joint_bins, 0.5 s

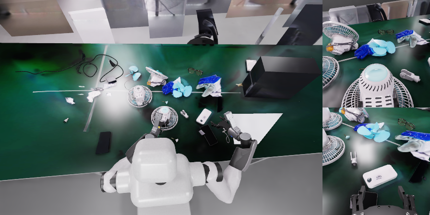R joints -22 25 48 -111 1 35 70, 368 -422 161, 76 33 -57, 40 -91 1, 70. L joints -8 17 50 -112 -35 38 36, 435 -42 108, 78 -36 -51, -42 -91 0, 67. Camera -81 -2 1266, 47 -3 -88, -8 -100 -1

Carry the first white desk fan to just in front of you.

128 128 128 128 128 128 128 255 131 135 133 129 136 112 125 181
